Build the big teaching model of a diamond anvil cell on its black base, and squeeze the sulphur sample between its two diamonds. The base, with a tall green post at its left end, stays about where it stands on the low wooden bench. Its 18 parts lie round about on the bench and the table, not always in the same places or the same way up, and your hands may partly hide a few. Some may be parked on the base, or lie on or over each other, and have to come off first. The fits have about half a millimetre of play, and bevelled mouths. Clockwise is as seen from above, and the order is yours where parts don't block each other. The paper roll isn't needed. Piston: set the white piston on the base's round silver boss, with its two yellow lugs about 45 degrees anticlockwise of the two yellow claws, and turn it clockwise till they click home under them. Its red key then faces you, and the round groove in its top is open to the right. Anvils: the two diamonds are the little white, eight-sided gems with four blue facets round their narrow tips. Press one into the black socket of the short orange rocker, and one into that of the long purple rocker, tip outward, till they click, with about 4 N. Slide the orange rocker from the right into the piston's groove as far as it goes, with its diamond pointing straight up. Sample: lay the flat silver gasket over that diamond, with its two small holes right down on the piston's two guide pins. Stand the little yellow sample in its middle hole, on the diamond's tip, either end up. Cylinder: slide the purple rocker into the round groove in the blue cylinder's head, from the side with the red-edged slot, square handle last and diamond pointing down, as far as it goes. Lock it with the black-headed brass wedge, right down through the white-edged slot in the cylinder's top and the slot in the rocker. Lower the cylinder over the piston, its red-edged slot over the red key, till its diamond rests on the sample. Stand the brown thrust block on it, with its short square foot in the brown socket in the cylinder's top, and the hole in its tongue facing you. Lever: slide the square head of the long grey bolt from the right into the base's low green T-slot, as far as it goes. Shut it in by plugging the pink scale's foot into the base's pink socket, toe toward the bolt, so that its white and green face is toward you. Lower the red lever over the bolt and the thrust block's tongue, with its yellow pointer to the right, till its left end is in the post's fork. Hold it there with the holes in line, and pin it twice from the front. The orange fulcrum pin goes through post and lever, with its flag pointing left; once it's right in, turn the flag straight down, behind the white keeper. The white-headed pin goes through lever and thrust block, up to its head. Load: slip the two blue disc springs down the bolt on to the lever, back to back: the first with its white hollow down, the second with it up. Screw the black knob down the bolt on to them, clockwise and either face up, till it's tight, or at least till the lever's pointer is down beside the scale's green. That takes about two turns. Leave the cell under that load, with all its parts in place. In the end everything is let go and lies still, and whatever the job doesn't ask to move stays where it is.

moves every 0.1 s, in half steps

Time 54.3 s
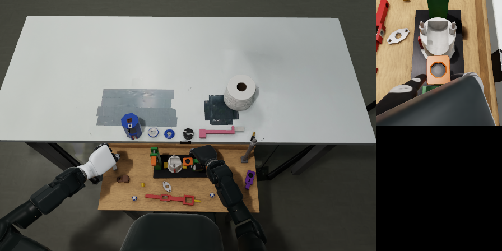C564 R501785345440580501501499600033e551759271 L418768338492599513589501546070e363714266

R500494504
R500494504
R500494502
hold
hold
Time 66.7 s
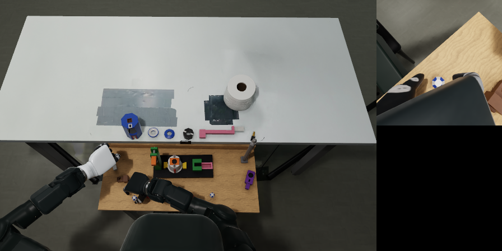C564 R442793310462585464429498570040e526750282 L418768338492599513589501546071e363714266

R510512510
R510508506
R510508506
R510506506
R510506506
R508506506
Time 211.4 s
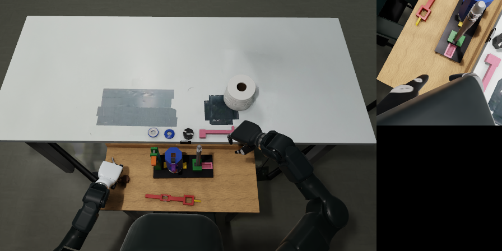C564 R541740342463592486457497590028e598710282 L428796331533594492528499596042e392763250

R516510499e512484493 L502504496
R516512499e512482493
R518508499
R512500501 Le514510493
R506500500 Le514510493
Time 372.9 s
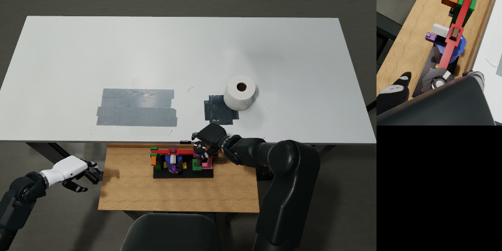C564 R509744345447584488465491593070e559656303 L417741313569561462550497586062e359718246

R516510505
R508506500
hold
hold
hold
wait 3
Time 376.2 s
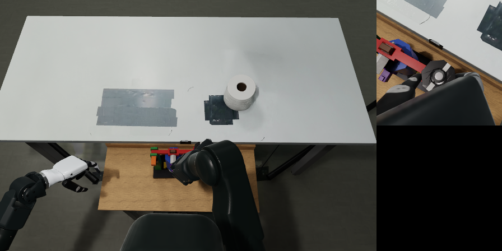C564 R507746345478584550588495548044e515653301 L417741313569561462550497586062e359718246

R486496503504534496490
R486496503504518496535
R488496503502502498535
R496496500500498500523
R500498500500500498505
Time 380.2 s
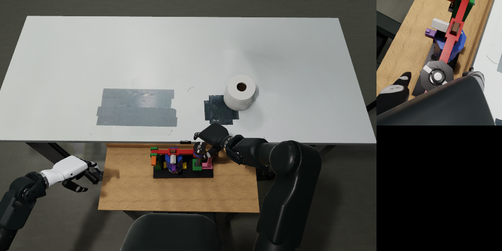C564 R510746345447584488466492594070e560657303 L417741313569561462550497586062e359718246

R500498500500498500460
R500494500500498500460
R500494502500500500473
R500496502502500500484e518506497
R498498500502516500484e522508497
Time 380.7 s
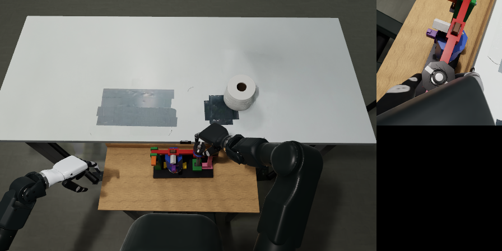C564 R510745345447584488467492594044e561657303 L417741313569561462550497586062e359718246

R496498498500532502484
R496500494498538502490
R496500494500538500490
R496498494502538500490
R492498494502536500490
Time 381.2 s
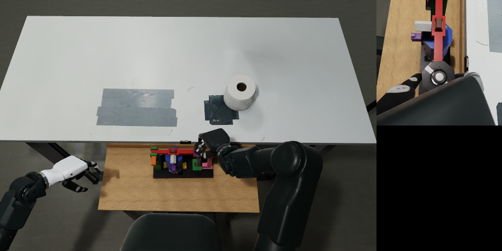C564 R509746344445583507502493600044e560658303 L417741313569561462550497586062e359718246

R492502492500536498490e442486509
R492504492500536498490e422480509
R488500495502532496490
R488500495502532496490
R488500495502534496490e422488503
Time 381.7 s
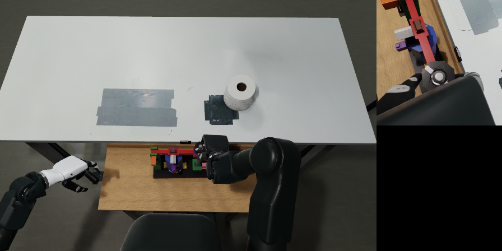C564 R509746345450583526538493592044e547656305 L417741313569561462550497586062e359718246

R488500497500534496490e418486500
R488498499500532496490
R488494501502534496490
R488496501502536498490e413488488
R486498499502536498490e403486482
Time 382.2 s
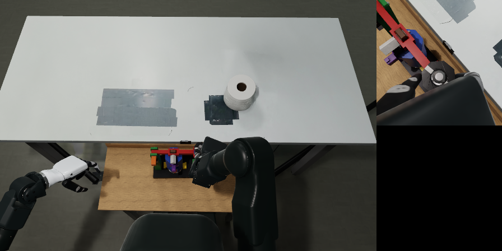C564 R508746345462583541568495573044e531654304 L417741313569561462550497586062e359718246

R486496499502532494490
R486496499502532496490
R488498501502534498490e419498478
R490498500502536498490e413498474
R488496501502534494490
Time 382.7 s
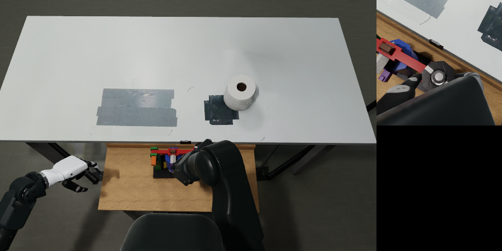C564 R507746345479584550589495545044e514653301 L417741313569561462550497586062e359718246

R488496501502534496490
R490498500502518496535e453508484
R492498502502504496535e469502487
R492498500502498498523
R498496502502498498505
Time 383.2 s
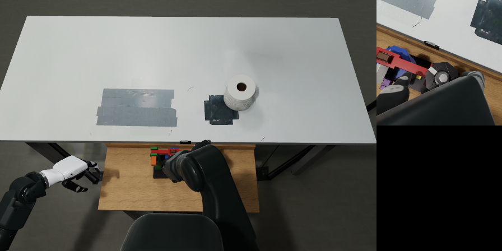C564 R505746345486584553594493535070e507654298 L417741313569561462550497586062e359718246

hold
hold
hold
R500496500500484500500
R500492498500468500500
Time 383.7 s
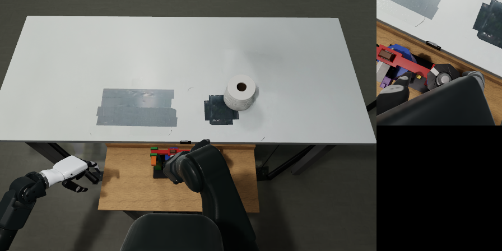C564 R504746345483584552590492543070e507654298 L417741313569561462550497586062e359718246

R506492496500462500500
R512492495500462500500e524476497
R514494497498464502500e528478501
R510494498498464500500
R510496500500464502500
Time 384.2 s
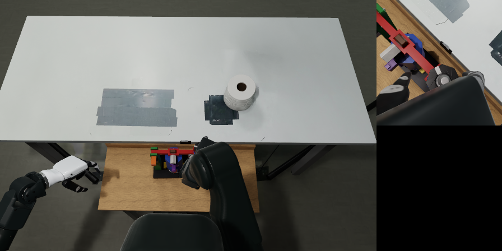C564 R505745344466584543569492572070e514649299 L417741313569561462550497586062e359718246

R512500499500464502500
R514502499498464500500e577498521
R514502497498464500500e589502522
R518502499498468504500
R518504501498468504500
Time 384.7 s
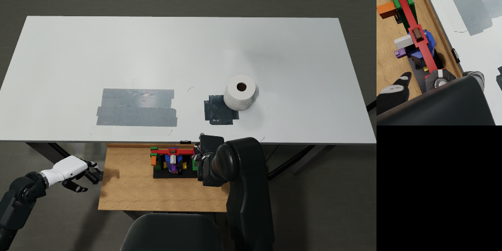C564 R506744344453583529539490592070e529648302 L417741313569561462550497586062e359718246

R516504501498466502500
R512504501498466500500e591510510
R512500505498466500500e598512508
R517496513498468504500
R521500513500468504500
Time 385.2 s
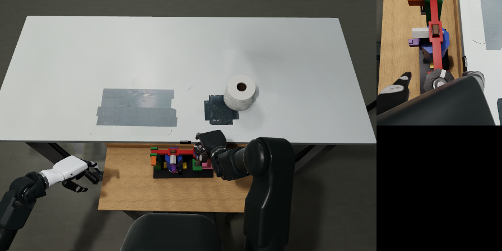C564 R507744344447584509504492600070e544650303 L417741313569561462550497586062e359718246

R514504509500466502500e572520501
R512508505498466502500e574528501
R514508507498468504500
R518510507500468502500
R514514503500464500500e554536502
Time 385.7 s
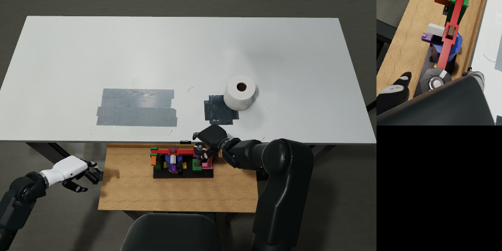C564 R508745344447584490469492595070e555654303 L417741313569561462550497586062e359718246

R512512503500480500500e544530500
R512506507
R510506502
R504502500
R504500502
hold
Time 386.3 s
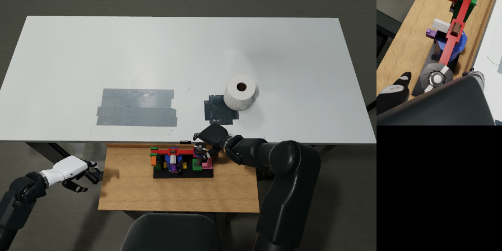C564 R510746345447584488465491593070e560657303 L417741313569561462550497586062e359718246

hold
hold
hold
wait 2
R496500498500502502460
R492502498500502500460
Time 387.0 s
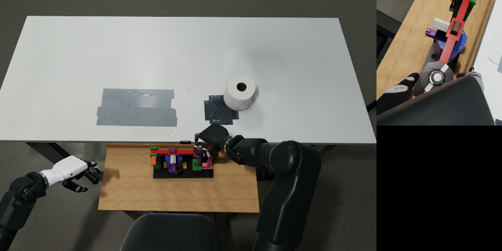C564 R510746345447584488466492593049e561658303 L417741313569561462550497586062e359718246

R492500498500502500473
R494500498500500500484e516508499
R496498498500516500484e522508497
R496498498500532502484
R498498496498538502490
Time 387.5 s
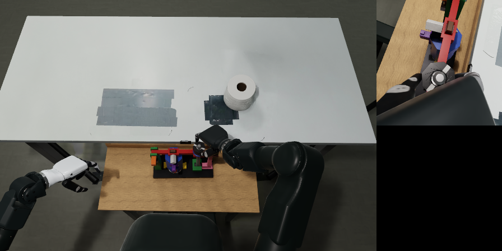C564 R509746345445583496480492598044e562659303 L417741313569561462550497586062e359718246

R496498494500538502490
R498500494500538500490
R496502494500538498490
R494504494500536498490e438486511
R492506490502534498490e422482509
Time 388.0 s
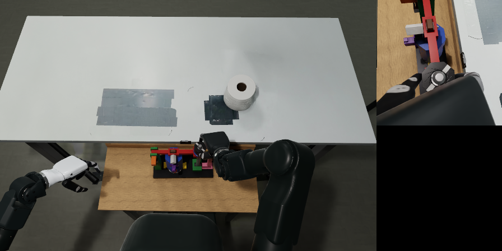C564 R509746345445582516518493598044e556658304 L417741313569561462550497586062e359718246

R490502492502534496490
R490502492500534496490
R490502494500534496490
R490502496500534496490e418488500
R488498497500534496490e412484496
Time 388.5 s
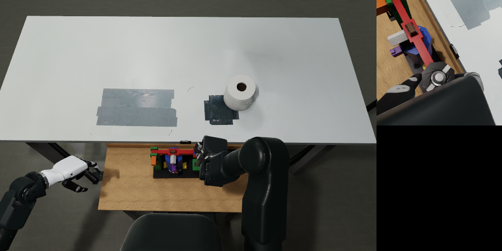C564 R508747345454583533551494586044e540655305 L417741313569561462550497586062e359718246

R486496499502534494490
R484496499502534496490
R486498499502534498490e413490486
R488500497500534498490e407488480
R486498497500534494490
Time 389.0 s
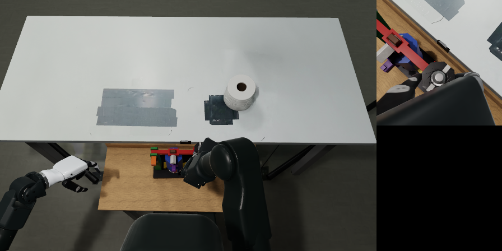C564 R507747345469583546578494562044e523654303 L417741313569561462550497586062e359718246

R484496499502534496490
R486498499502534498490
R488500499500534498490e419504474
R490502498500534498490e417506470
R484498501502516496535
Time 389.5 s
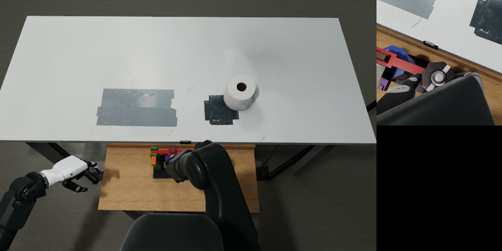C564 R506747346486583553594494534046e509655299 L417741313569561462550497586062e359718246

R486498499502502496535
R494500498500498498523
R498498498500500498505
hold
hold
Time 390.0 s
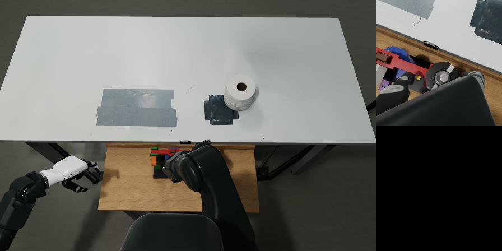C564 R505747346487584553594493534070e507655299 L417741313569561462550497586062e359718246

hold
R500496498500484498500
R500492498500466500500
R506494496500460500500
R512492495500464502500e524476499
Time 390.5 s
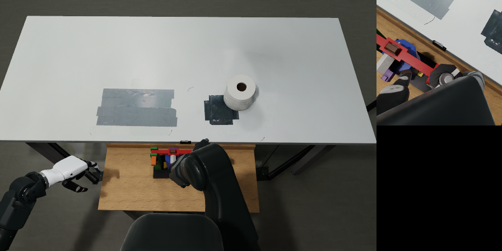C564 R504747345476584549583492555070e510653299 L417741313569561462550497586062e359718246

R512494497498464502500e526480501
R510494498500462500500
R510494500500464500500
R514500499498464500500
R512500499498464502500e577500521
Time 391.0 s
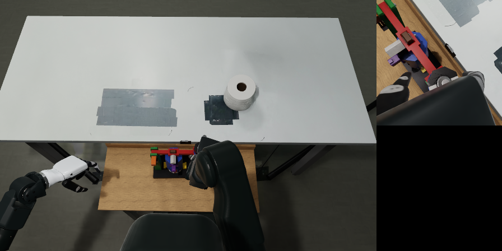C564 R505745344462584539561491579070e515649299 L417741313569561462550497586062e359718246

R514502499500464502500e589504524
R518504499498466502500
R520506499498468502500
R516504501498466502500e587508512
R512504499498464502500e595512510
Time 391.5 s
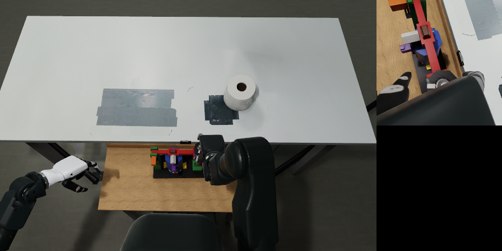C564 R506745343449584521525491596070e534650303 L417741313569561462550497586062e359718246

R516500505498468504500
R519498511498468502500
R515500511500466502500e574514501
R512504507500466502500e580522500
R514508505498468504500
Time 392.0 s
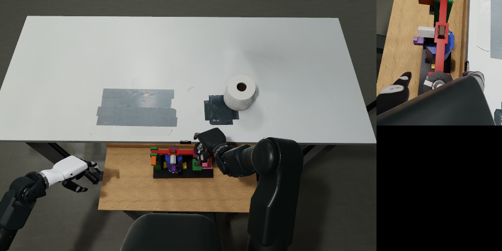C564 R507745344445584502491491599070e549652303 L417741313569561462550497586063e359718246

R518510507498468502500
R514510505500464500500
R512512503500464500500e560538501
R510510504500480500500e552532500
R514506505
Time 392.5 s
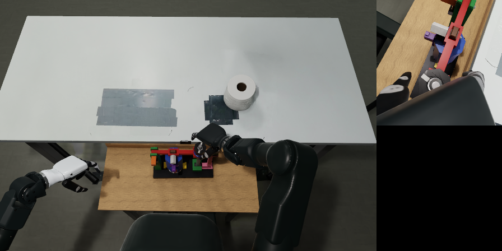C564 R508746345447584488465491593070e559657304 L417741313569561462550497586063e359718246

R514508501
R506504500
R504502498
hold
hold
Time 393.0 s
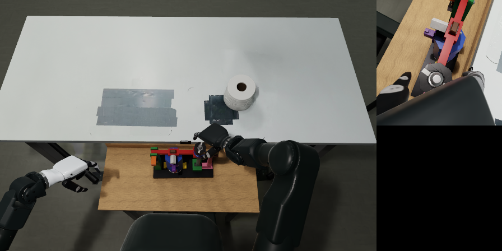C564 R510747345446584489466491594070e560658303 L417741313569561462550497586063e359718246

hold
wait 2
R500502498500496500460
R502504498500492500460
R502502500498494500473e522514499
R502502502500498500484e520512497
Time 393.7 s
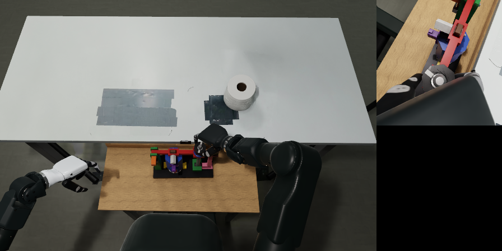C564 R510747345447584486462492592044e561659303 L417741313569561462550497586063e359718246

R502500502500518502484
R498498502500534500484
R496498498500540500490
R496498496500538500490e494498502
R496498496500538500490e484498505
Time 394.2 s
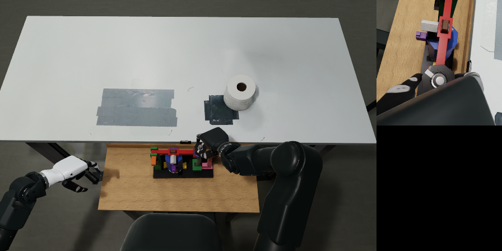C564 R509747344444583499487492599044e562659303 L417741313569561462550497586063e359718246

R498500496500538500490
R496504494500536498490
R496506492500538498490
R494506492500538498490e422484509
R494504492500536496490
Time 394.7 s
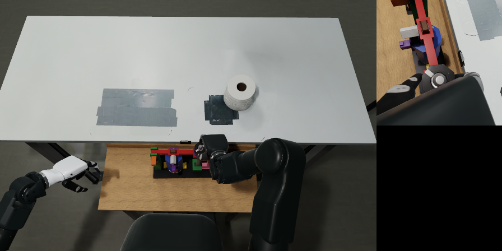C564 R508747344447582522528493596044e551658305 L417741313569561462550497586063e359718246

R492502494500534496490
R492502494500534496490e424488501
R492500496498536496490e418484498
R494496498500536496490
R490496500502536496490
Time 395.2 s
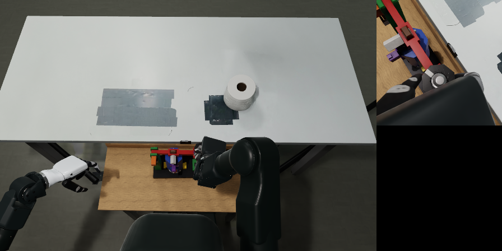C564 R507747345458583537559494580044e535656306 L417741313569561462550497586063e359718246

R490498498500536498490e413488488
R492500496500536498490e407486482
R490498496500534494490
R488496497502534494490
R490500496500536496490e421500478
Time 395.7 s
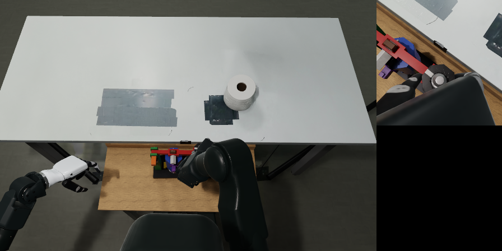C564 R506747346473583549584494555044e520655303 L417741313569561462550497586063e359718246

R494502496500536496490e417500474
R492498496500536496490
R492498498500520496535
R492500496500504498535e475502489
R496500496500498498523e484498493
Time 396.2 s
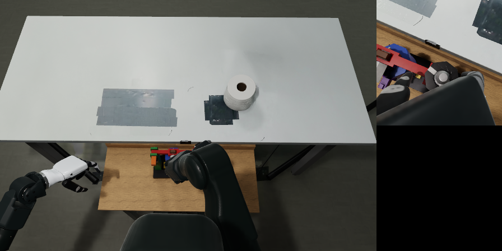C564 R505748345485584552593494537068e509656300 L417741313569561462550497586063e359718246

R498496500502498498505
hold
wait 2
R500496500500484500500
R502492498500468500500
R506492496500462500500e516474493
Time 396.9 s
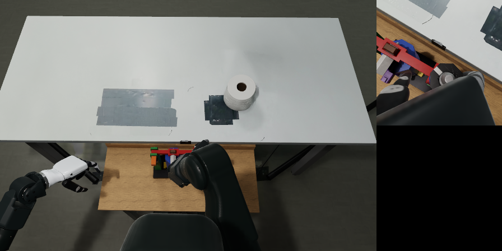C564 R504748345477584550585493552070e510654299 L417741313569561462550497586063e359718246

R512490497500464500500e520476495
R510492498500462498500
R510494500500462500500
R514498499498464502500
R514500499498466502500
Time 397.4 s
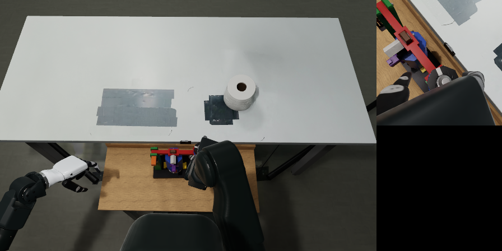C564 R505746344461583539561491579070e517650300 L417741313569561462550497586063e359718246

R514500501498466502500e581500520
R512502499498464500500e591506522
R516504501498468502500
R518504501498468502500
R514500503498466502500e584508508
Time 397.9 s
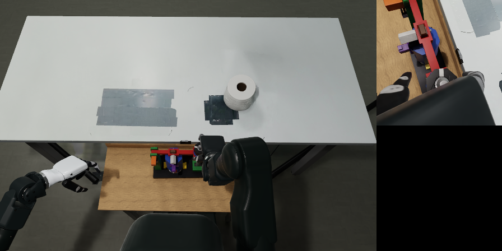C564 R506746343451584523529491595070e532650303 L417741313569561462550497586063e359718246

R512498505500466502500e592508506
R516498509500468504500
R521502511498468502500
R516504509500466502500e574516501
R514504509502466502500e576524501
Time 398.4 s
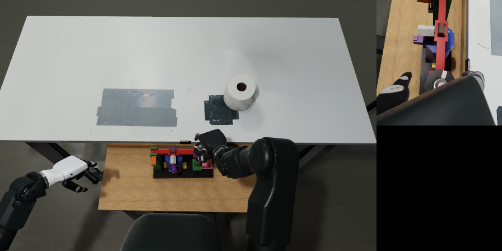C564 R507745343446584504494492599070e547652303 L417741313569561462550497586063e359718246

R516506509500468502500
R516508509498468502500
R512510507500464502500e558534501
R514514507500464500500e562542501
R516512507500484502500
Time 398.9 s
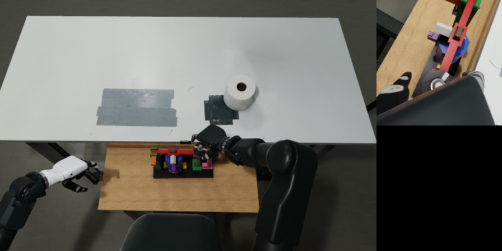C564 R509747344447584486462492592070e559658304 L417741313569561462550497586063e359718246

R518508509
R506502504
hold
hold
R504502500500498500460
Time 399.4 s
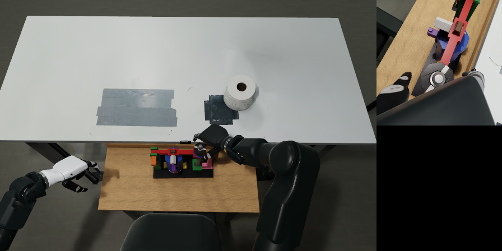C564 R510748345447584486463492592070e561659304 L417741313569561462550497586063e359718246

R508502500500494500460
R508500502500496500473e524512497
R506500502500500500484e522510497
R502498502500520502484
R498496502500534502484
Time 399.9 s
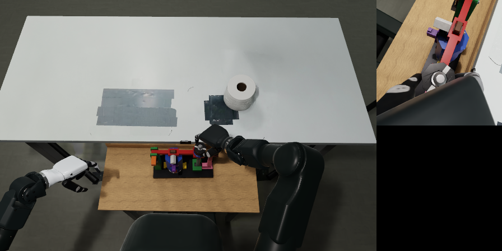C564 R510748345446583489467492594044e563661303 L417741313569561462550497586063e359718246

R498496496498538500490e506498498
R498498496500538500490e500500500
R500500496500540500490
R500500496500540500490
R498504494500538500490
